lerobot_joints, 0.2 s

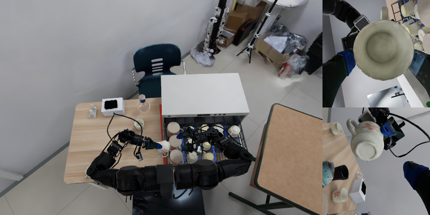R joints 35 66 -65 91 -17 -12 75, 194 -72 302, -16 99 2, 28 2 96, 91. L joints -29 -51 42 102 53 16 -71, 184 19 299, -27 -94 -21, 37 10 -92, 67. Camera -129 16 1263, 50 -2 -87, -7 -100 -2
{"right_j1.pos": 35.2, "right_j2.pos": 66.1, "right_j3.pos": -65.0, "right_j4.pos": 90.7, "right_j5.pos": -17.3, "right_j6.pos": -11.6, "right_j7.pos": 75.2, "right_grip.pos": 99, "left_j1.pos": -28.6, "left_j2.pos": -51.4, "left_j3.pos": 42.2, "left_j4.pos": 102.3, "left_j5.pos": 52.6, "left_j6.pos": 15.7, "left_j7.pos": -70.6, "left_grip.pos": 73}

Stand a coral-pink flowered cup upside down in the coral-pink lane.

{"right_j1.pos": 36.0, "right_j2.pos": 65.6, "right_j3.pos": -65.2, "right_j4.pos": 91.5, "right_j5.pos": -18.0, "right_j6.pos": -10.4, "right_j7.pos": 74.9, "right_grip.pos": 100, "left_j1.pos": -29.9, "left_j2.pos": -50.6, "left_j3.pos": 42.6, "left_j4.pos": 103.4, "left_j5.pos": 53.0, "left_j6.pos": 15.4, "left_j7.pos": -70.7, "left_grip.pos": 28}
